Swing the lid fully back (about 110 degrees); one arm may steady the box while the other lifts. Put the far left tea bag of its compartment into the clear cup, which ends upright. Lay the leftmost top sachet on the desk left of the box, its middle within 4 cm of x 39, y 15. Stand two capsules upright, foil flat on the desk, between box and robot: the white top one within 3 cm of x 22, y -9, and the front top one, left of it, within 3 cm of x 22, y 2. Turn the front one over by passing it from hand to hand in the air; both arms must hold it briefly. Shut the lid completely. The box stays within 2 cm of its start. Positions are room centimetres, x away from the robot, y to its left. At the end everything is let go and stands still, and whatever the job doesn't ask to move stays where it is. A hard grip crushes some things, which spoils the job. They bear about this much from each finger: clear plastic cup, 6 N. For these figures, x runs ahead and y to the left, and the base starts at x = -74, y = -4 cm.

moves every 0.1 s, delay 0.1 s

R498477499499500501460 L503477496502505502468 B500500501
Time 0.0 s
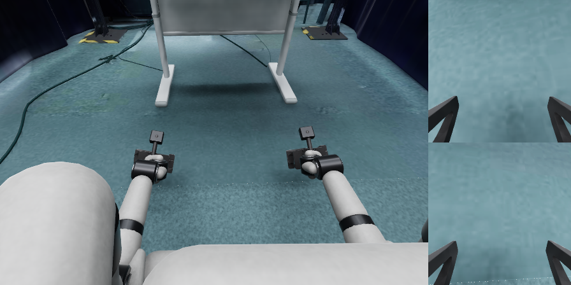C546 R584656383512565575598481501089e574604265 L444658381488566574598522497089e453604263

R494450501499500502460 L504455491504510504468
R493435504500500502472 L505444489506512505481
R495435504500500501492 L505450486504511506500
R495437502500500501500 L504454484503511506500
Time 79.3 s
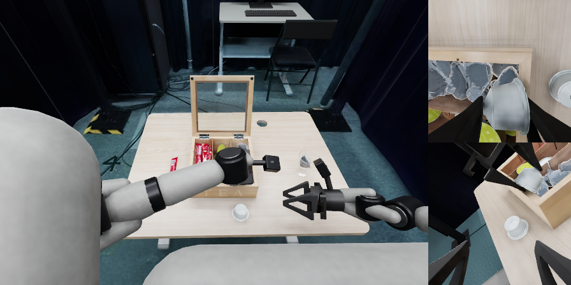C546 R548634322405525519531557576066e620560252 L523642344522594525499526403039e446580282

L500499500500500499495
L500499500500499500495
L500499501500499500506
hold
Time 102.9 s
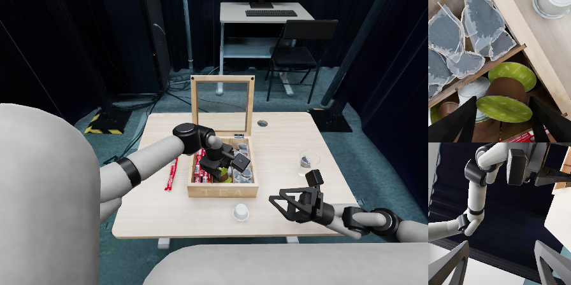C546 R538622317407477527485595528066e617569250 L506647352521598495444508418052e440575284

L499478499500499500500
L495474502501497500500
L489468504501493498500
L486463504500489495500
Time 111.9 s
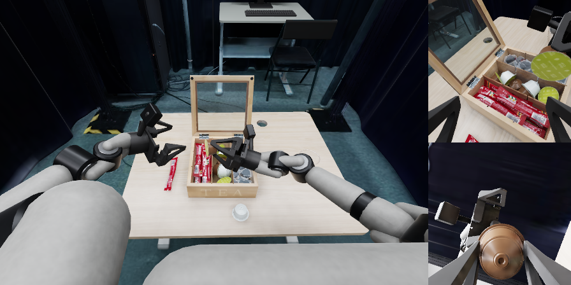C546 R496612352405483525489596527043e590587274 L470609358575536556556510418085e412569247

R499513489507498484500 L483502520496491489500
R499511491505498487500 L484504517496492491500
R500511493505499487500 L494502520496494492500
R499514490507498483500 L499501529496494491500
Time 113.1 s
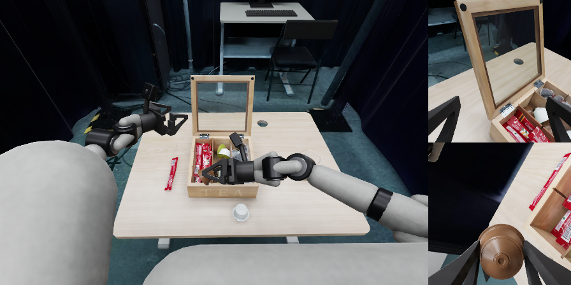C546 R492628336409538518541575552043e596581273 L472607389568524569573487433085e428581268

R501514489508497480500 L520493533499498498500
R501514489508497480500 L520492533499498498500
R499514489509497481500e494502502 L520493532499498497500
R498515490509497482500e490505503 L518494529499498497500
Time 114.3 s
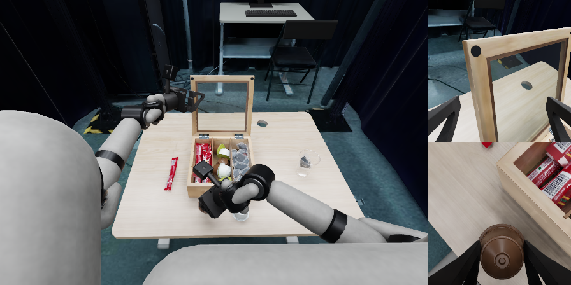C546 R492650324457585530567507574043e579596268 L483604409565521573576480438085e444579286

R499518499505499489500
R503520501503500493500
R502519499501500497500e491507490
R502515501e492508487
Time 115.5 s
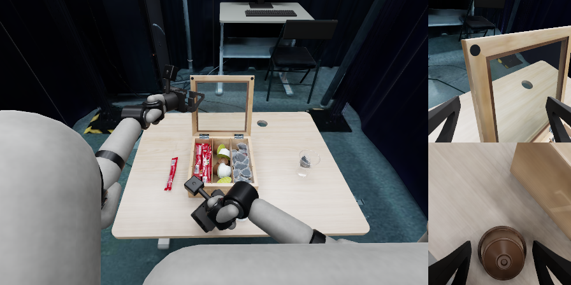C546 R491659324465588533566498575061e571602262 L483604409565522573576480438085e444579286

R501478501
R500468502501500501500e495505491
R502466502e493506490
R506467505501497505500
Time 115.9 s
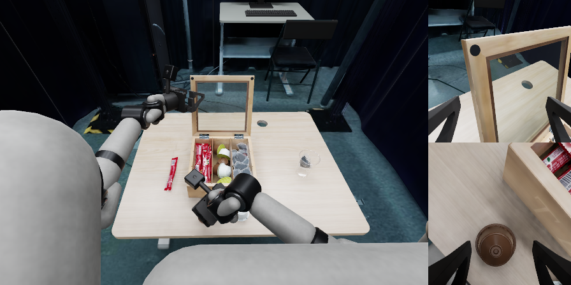C546 R493649325466588534566496575061e572601262 L483604409565522573576480438086e444579286

R512469509503494507500
R518480511503495504500
R520485512503493504500
R523485513503490506500
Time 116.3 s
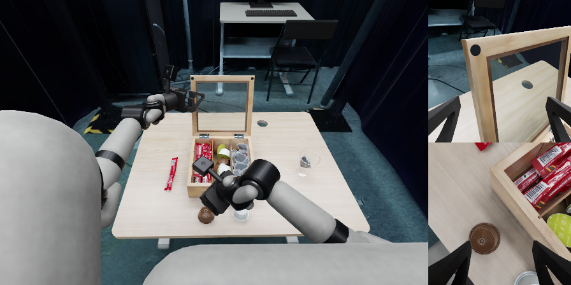C546 R496640328455583532559501580061e581597264 L483604409565522573576480438086e444579286

R530485517503491504500
R529490514502491502500
R523493510501491502500
R522495508501493502500
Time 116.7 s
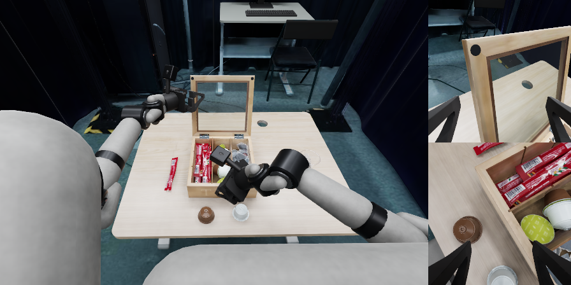C546 R507636334447580529548501587061e594588267 L483604409565522573576480438086e444579286

R518496508501495501500
R514498504500495501500
R506497502500497501500
R508499503500499500500
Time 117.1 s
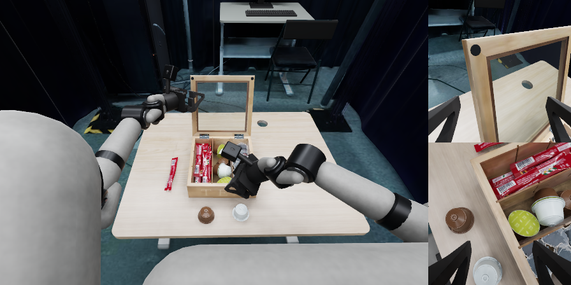C546 R512635337443578527543500590061e600582267 L483604409565522573576480438086e444579286

R507499502500498501500
R509499504500497500500
R509499504500498500500
R508497504501498501500
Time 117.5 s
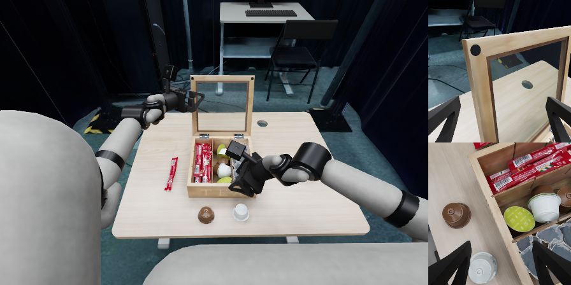C546 R515634338442577525540501592061e602580267 L483604409565522573576480438086e444579286

R508498503
R506500502500498500500e505490503
R503499501e503491504
hold
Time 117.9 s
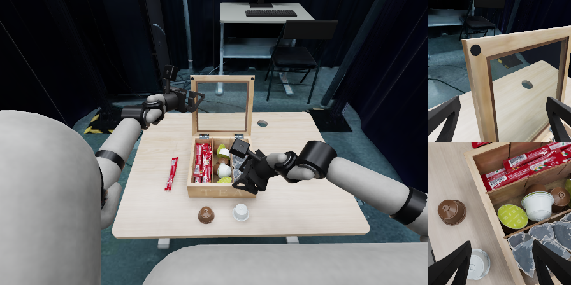C546 R517634339441577525538500592061e604578267 L483604409565522573576480438086e444579286

hold
R499500498
hold
hold
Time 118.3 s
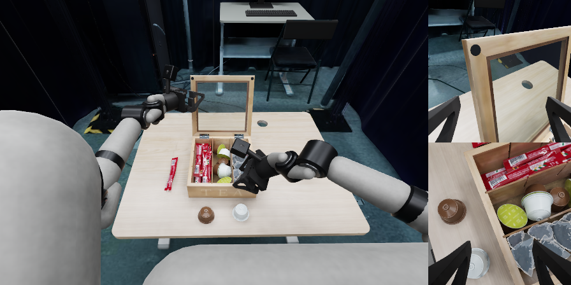C546 R517634339441577524538500593061e604577268 L483604409565522573576480438086e444579286

hold
hold
R510498504 L505501505
R519495509500498500500 L511503511
R531494515500496499500 L514503513
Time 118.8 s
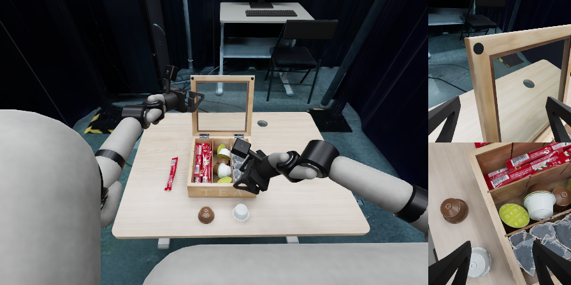C546 R520634339440576522536501593061e606575268 L483606411564523573577481439086e446578288

R534492517501496499500 L516499512
R529494514501497499500 L511497510
R528494513500497499500 L509498510
R530493514500496500500 L509499510
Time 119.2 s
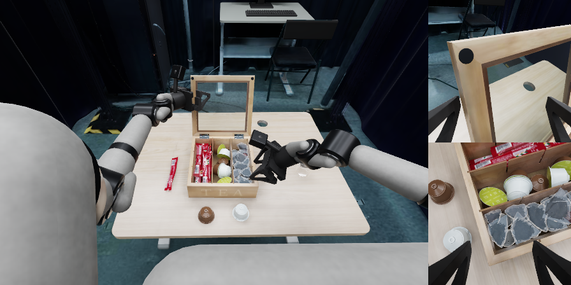C546 R531632345438577518530501595061e610568268 L489608415565523572576481438086e451576293

R531492516501496499500 L508499509
R531492514500496499500 L503492500
R531492515500496499500 L500489490
R527494514501498499500 L496492489
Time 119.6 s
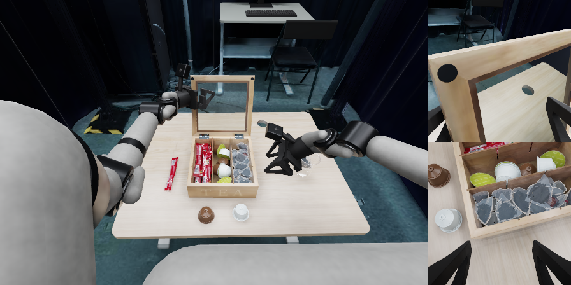C546 R543629351437577514524502597061e612563268 L492604416566521573575482437086e453575293

R520495510501498499500 L495500485501501502500
R517496507500497500500 L496500482502502505500
R513497506 L496499477504503508500
R506497505 L496498474506503510500
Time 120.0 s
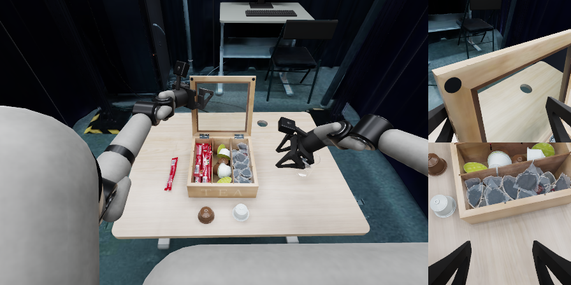C546 R550628354437576513522502597061e613561268 L490602409566522572575490434086e445578287

R500498501 L496499473508504511495
L495501473508504512495
L495501474508505512492
L495502474508505512492
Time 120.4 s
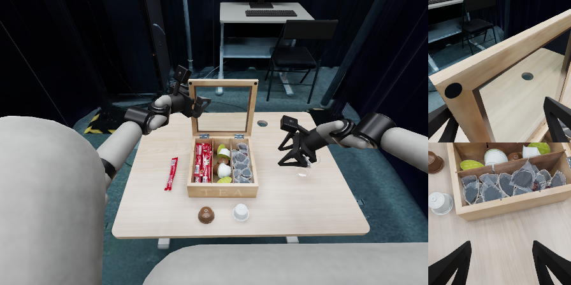C546 R550627354437577513522502598061e613561268 L489601399566525571571510430078e436579279

L494503475509506512492
L495504475509506512492
L494505476509506511492
L494505477509507511495
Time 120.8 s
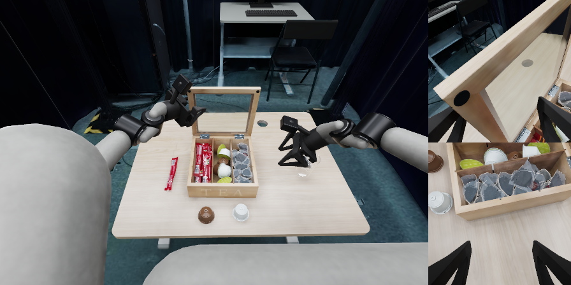C546 R551627354437577513522501598061e613561268 L486602390567528569561531427065e428577272

L494507477509507512500
L495507477510507512500
L495510475509506510500
L496514474508506508500
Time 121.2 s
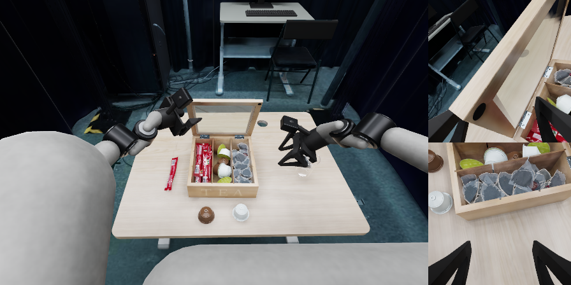C546 R551627354437577513522501598061e613561268 L485605381569529566548550428063e423575266

L497517472508506508500
L496517473509506509500
L496519474510506509500
L496520475510506509500
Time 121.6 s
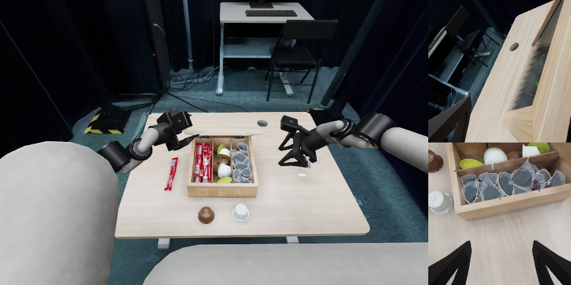C546 R551627354437577513522501598061e613561268 L484612370572530563533565432063e420575260

L497524475509505507500
L497526476508504507500
L498519484505502504500
L497521486505502504495
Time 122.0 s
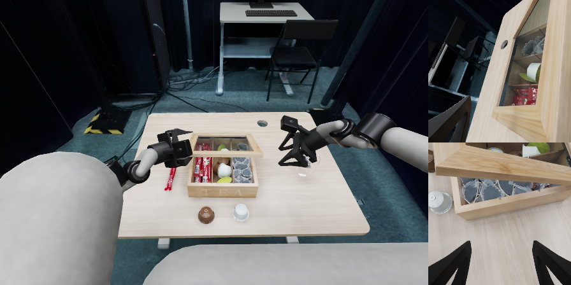C546 R551627354437577513522501598061e613561268 L484622360573530562522575437063e419577256

L498525483507502505495
L498519488505501503500
L499519489503501502500
L499518492505502503500
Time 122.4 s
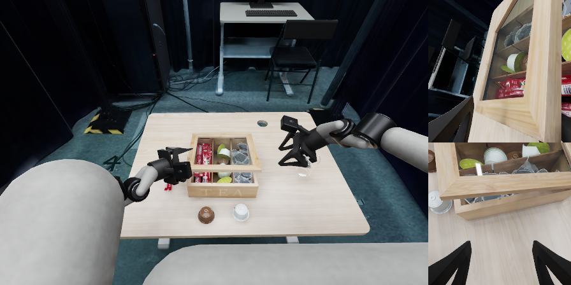C546 R551627354437577513522501598061e613561268 L483631355573531561515580442058e421580253

L498515493505501502500
L497512494503500501500
L493504494
L489500493
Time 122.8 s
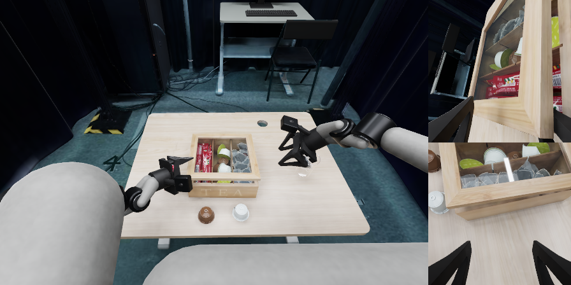C546 R551627354437577513522501598061e613561268 L483637351573530561512583445058e422582252

L487498492
L486500492
L486499491
L486498491
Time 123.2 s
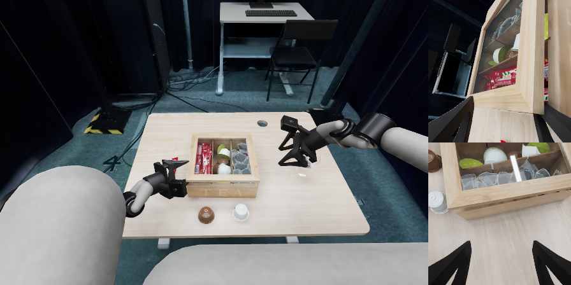C546 R551627354437577513522501598061e613561268 L479637348573530562512583446058e420580250

L484492494
L485488497
L488484500
L491488500e496496495
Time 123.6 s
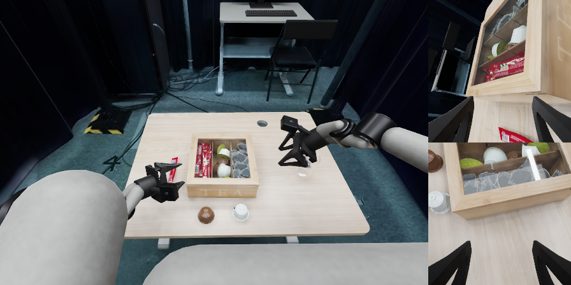C546 R551627354437577513522501598061e613561268 L473635346573531562512583445058e417576248

L492490500e497498495
L495495498
L495495497
L495493498
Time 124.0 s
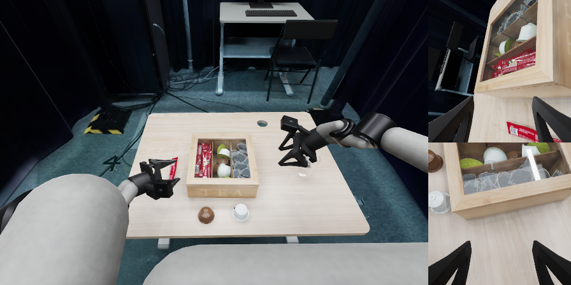C546 R551627354437577513522501598061e613561268 L471632346572530562512583446058e415574247

L494492500
L494492500
L496494500
L498495501
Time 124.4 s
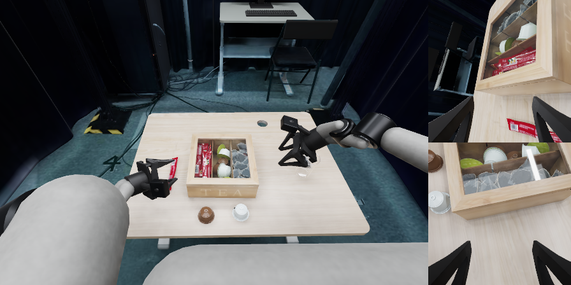C546 R551627354437577513522501598061e613561268 L469631345572531562511583446058e414572247

L499496501
L499496501
L499496501
L499496501
L499497501
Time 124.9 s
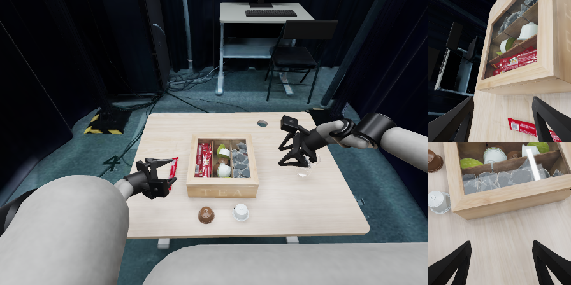C546 R551627354437577513522501598061e613561268 L469630345572530562512583446058e414572247

L499498501
hold
hold
hold
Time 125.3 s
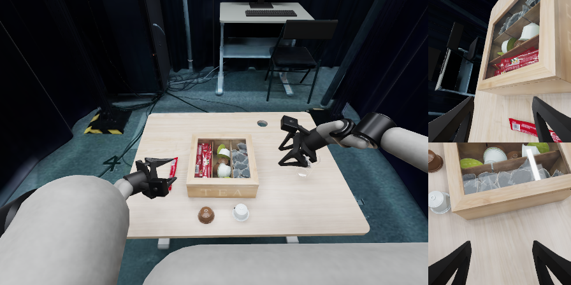C546 R551627354437577513522501598061e613561268 L469630345572530562512583446058e414572247

hold
hold
hold
hold
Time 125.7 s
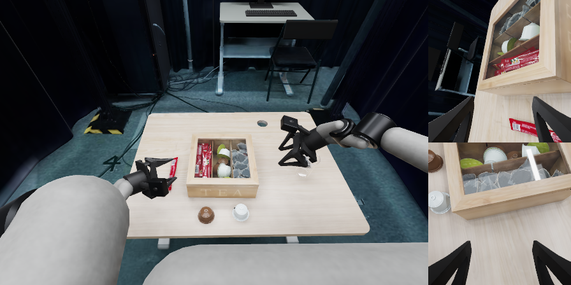C546 R551627354437577513522501598061e613561268 L469630345573530562512583446058e414572247

hold
hold
hold
hold
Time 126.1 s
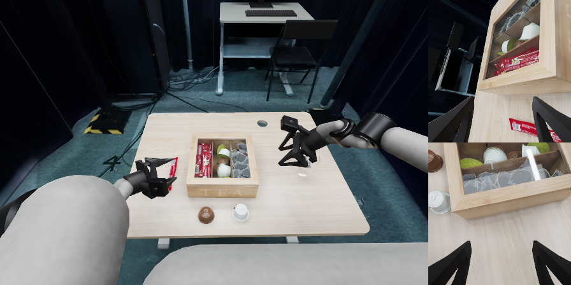C546 R551627354437577513522501598061e613561268 L469630345573530562512583446058e414572247

hold
hold
hold
hold
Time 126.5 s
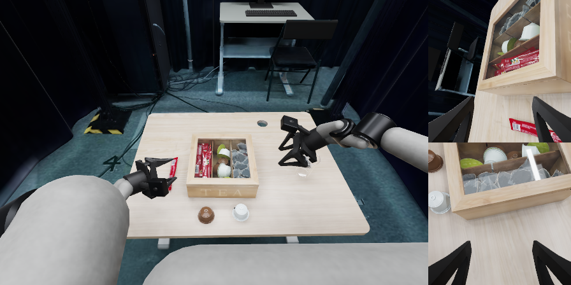C546 R551627354437577513522501598061e613561268 L469630345573530562512583446058e414572247

done
